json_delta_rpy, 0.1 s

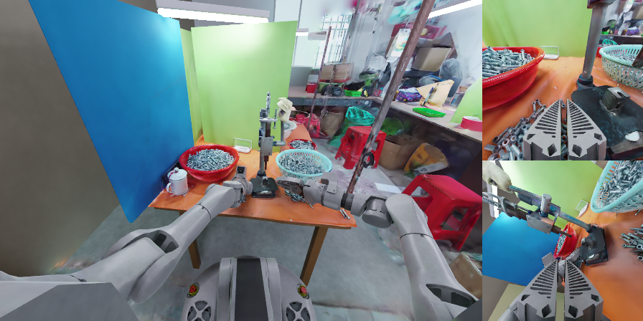R 362 -132 145, 62 78 -14, 21 -33 -92, 16. L 520 7 16, 84 -16 -51, -19 -98 0, 13. Base. Camera -241 23 594, 87 1 -50, 1 -100 0

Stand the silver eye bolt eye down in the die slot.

{"right": {"grip": 0.14}, "left": {"grip": 0.05}}
